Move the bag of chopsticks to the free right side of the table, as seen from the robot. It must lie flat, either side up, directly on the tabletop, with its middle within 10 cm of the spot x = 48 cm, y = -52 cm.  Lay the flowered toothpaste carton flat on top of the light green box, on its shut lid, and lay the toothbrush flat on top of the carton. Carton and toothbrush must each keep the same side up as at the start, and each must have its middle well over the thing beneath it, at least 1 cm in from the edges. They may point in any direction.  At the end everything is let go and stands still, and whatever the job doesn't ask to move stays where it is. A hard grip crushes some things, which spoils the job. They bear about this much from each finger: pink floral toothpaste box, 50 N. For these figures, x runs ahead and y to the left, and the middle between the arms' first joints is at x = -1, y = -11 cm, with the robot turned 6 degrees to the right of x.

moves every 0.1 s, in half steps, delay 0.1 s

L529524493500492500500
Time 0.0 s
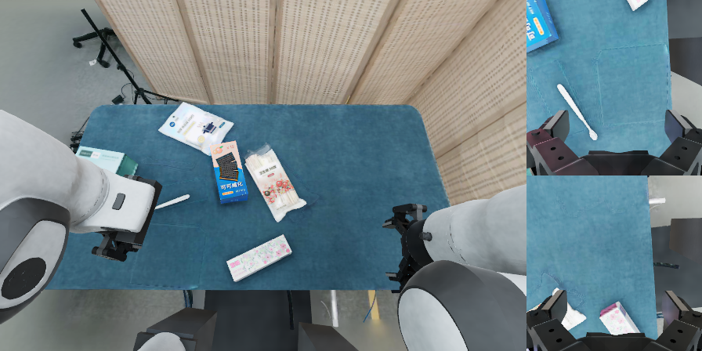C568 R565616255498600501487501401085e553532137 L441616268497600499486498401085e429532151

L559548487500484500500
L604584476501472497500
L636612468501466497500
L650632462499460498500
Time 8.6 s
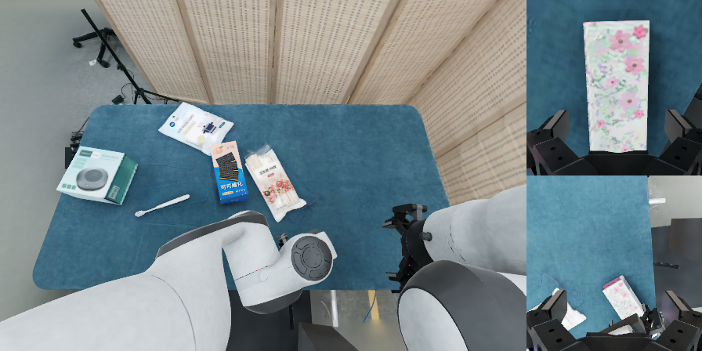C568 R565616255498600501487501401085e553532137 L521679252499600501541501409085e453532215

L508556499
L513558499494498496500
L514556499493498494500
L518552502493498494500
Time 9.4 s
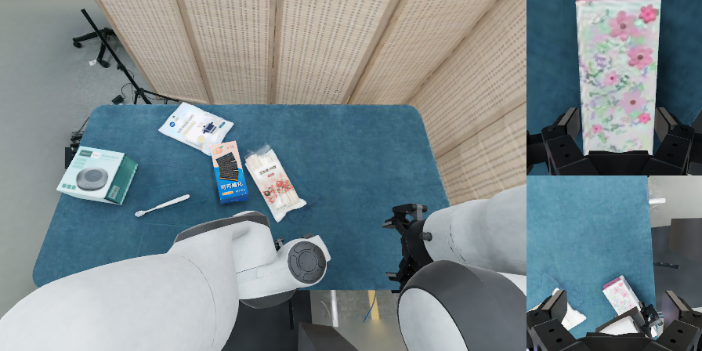C568 R565616255498600501487501401085e553532137 L519686251498600501542502409067e456535219

L520522507496500495460
L520522507496500495460
L518522508496500495460
L518522508
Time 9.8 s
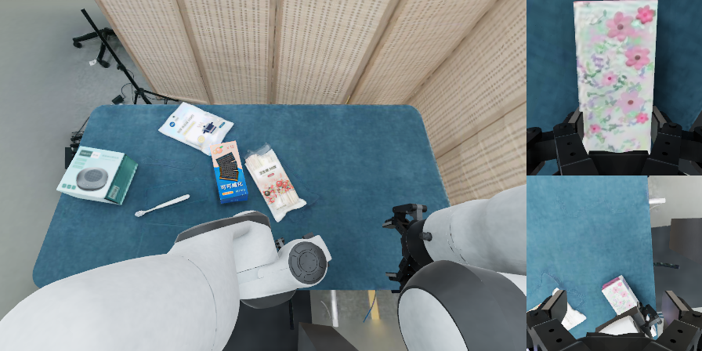C568 R565616255498600501487501401085e553532137 L520686251498600502542502409054e456535219

L513498506
L507472506
L467450520
L425430532
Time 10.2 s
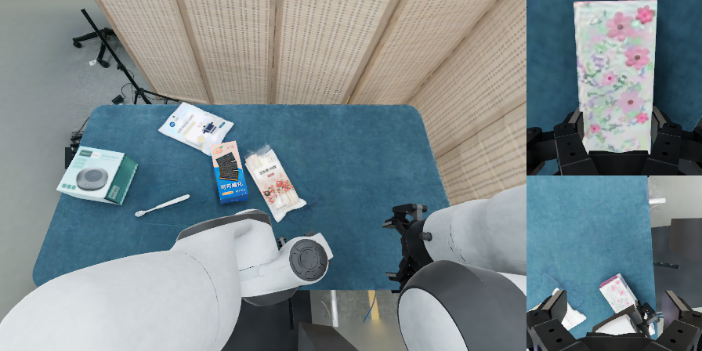C568 R565616255498600501487501401085e553532137 L521686252499600502542502409054e456535220

R481516523 L366420553
R463530543 L318418562502504506490
R435554575500500500491 L290422562506504509490
R412576598496502501491 L283426554506504509490
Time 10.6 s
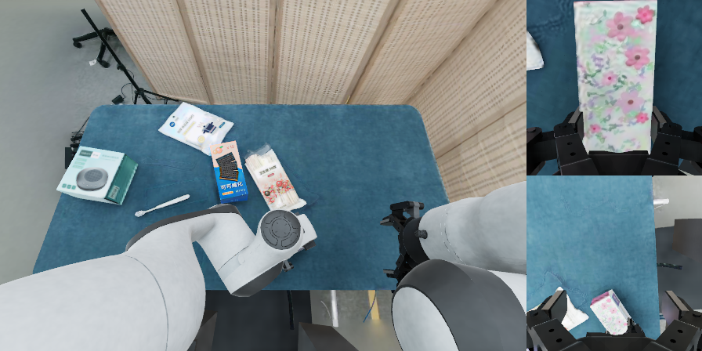C568 R564617258499600503488503401084e554531139 L510678262504600498542496409054e449530214

R398592616494502500485 L289428548506504509490
R392598625492504501494 L296430545503504507490
R393598631491504504489 L304430544
R394598633491504504494 L311432545
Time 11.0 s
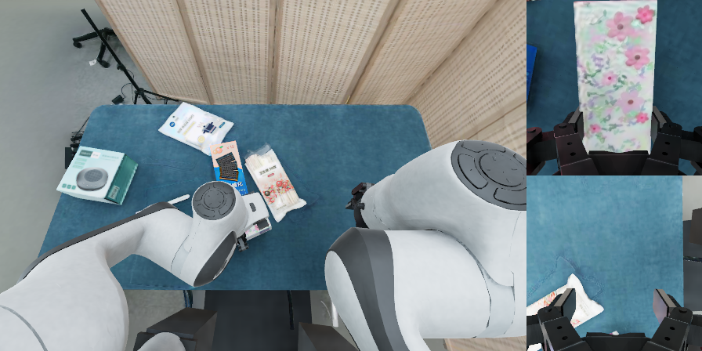C568 R550628271501600504489504401070e554526156 L480669274501600500541500409054e443526201

R396596634493504505489 L315434544
R396594634493504505494 L319436544
R397594631494504502489 L325438546
R399592631496504500494 L329438551497504499490
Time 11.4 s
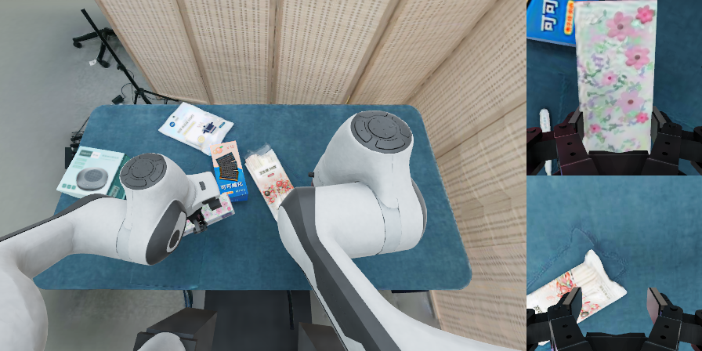C568 R537639287499600502489502401059e553524179 L455662283499600501541501409054e439524195

R405594628497502497488 L330444555497506499490
R407594628497502497494 L328450555496508500490
R420598614497502497490 L330464559496508500490
R430602601497502497495 L331478563496508500490
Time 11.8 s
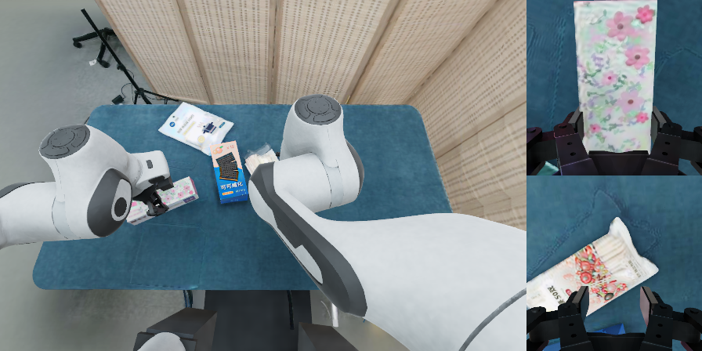C568 R521652305499600501488501401047e551531204 L425654294499600503541503409054e433524196

R446608582 L332492569493508499490
R460614568 L332502571492508497490
R475610551 L334504575492508497490
R487604537 L333504577494508496490
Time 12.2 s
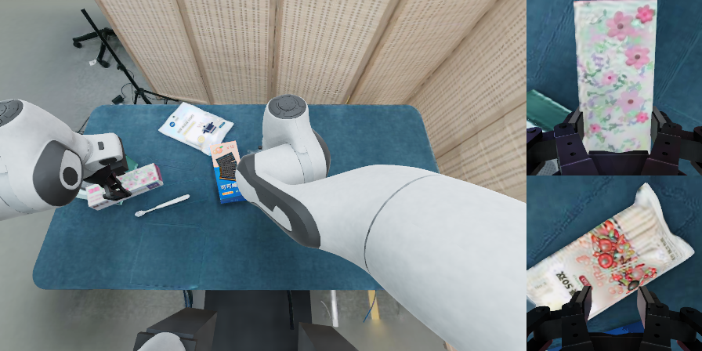C568 R512664314499600499488499401042e548539220 L401651302499600503540503409054e428526204

R496586527 L344502573494508496490
R500568522 L358498570494506496490
R500552517 L384500561496506495490
R501542514 L407504554496508495490
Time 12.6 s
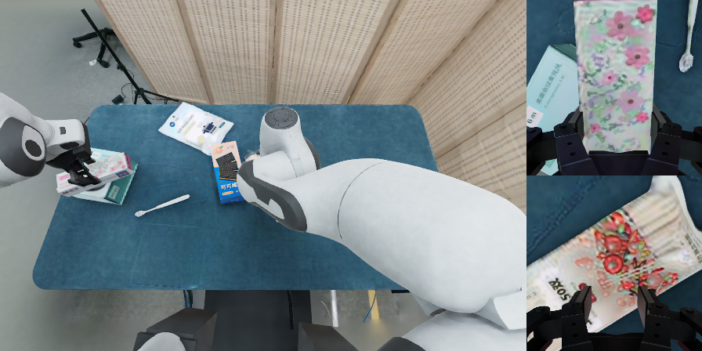C568 R511678317498600498488498401042e547547228 L372653314498600501540502408054e418532219

R501538514 L436522540498508494490
R503540512 L458538530497506493490
R503542512 L483544517497506493490
R503544512 L498544512499506492490
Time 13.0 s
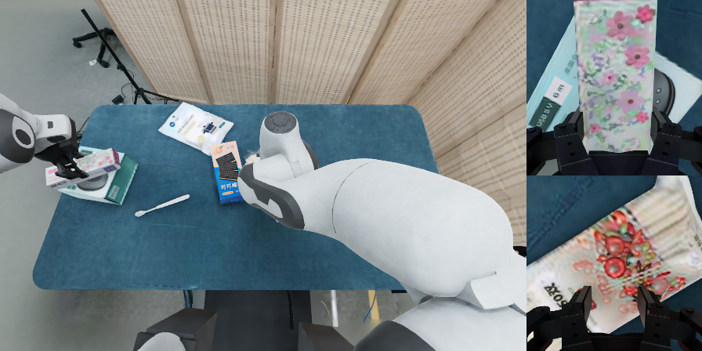C568 R510681317498600498488498401042e546549230 L360659319497600500539501408054e412538228

R503536512 L508524510501506493490
R503528512 L510504509504504494490
R503524512 L511496506504504494490
R503526512 L511496506504504494490
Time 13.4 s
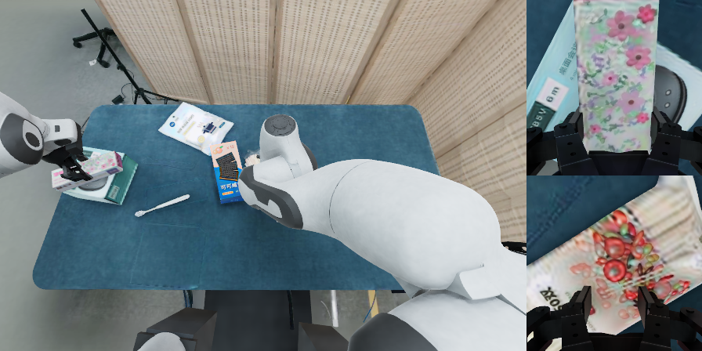C568 R510683317499600499488498401042e546550231 L359664320498600498539499408053e410541231

R503524512 L511496506504504494490
R503524512 L511496506504504494490
R502524510 L511496506504504494490
R502524510 L511496506504502494490
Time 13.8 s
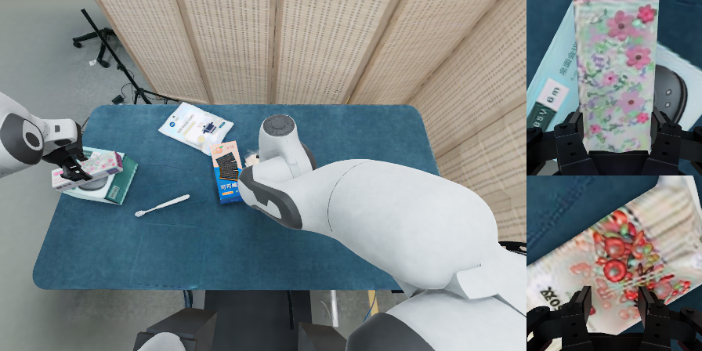C568 R510683317499600499488499401042e546550231 L359664320498600498538499407053e410541231

R502524510 L510496504504502494490
R502524510 L508496503
R504524509 L507496501
R504524509 L507496501
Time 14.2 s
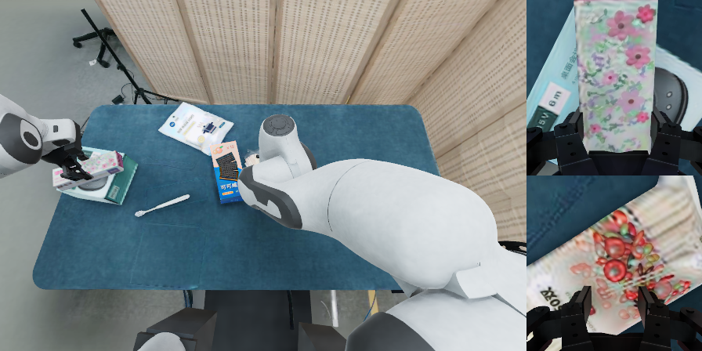C568 R510683318499600499488499401042e546550231 L359663320500600500537500407053e410541231

R503524507 L507496501
R503524507 L504496499
R503524507 L501496497
R503524507 L498496494
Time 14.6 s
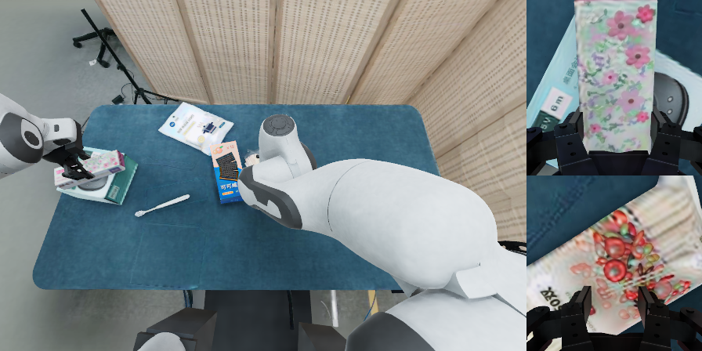C568 R510683318499600499488499401042e546550231 L361663321501600500536500407053e410541231

R503524507 L498496494
R513522506 L498496494498498501531
R525520503 L498496494498498501531
R545518499 L498496494498498501531
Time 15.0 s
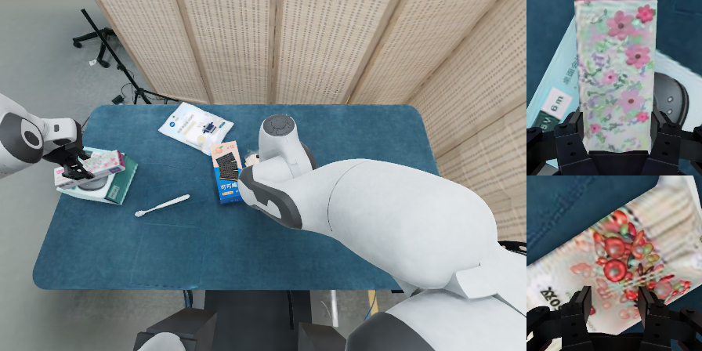C568 R510683318499600499488499401042e546550231 L361663321501600500536500407058e410541231

R564518494 L498496494498498501523
R587518485 L499474496498498501512
R604516474 L499450496
R614514463 L517416489
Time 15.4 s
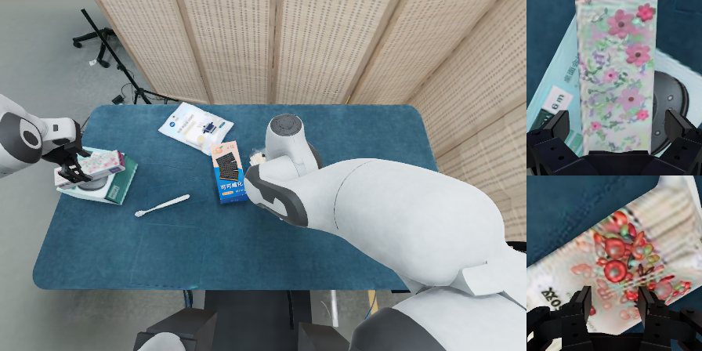C568 R515684319500600500486500401042e547550231 L360663321501600501537500407084e410541231

R623512453 L532388483
R625512446 L570414466
R623512442 L606452453
R620512439 L642512435
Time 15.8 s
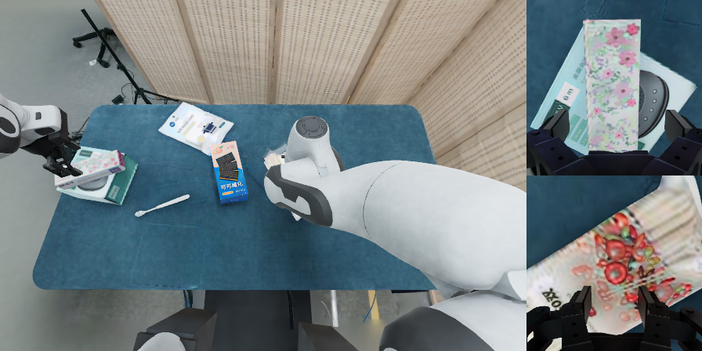C568 R531684318500600501486501401042e553547230 L364649320501600501537501407085e414536224

R616512439 L662554420
R616512439 L667576416
R614512440 L664580415
R611512439 L655576419
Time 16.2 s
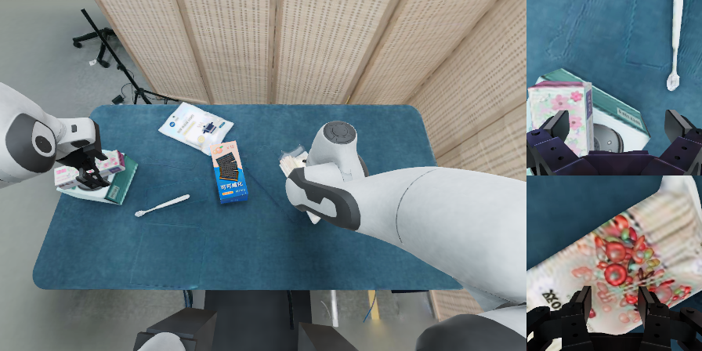C568 R546684315501600501486502401042e558545227 L387655312503600499537499407085e421531217

R609512439 L648572422502500506500
R607512440 L624574433502500506500
R607512440 L606578443502500506500
R607512440 L574584458502500506500
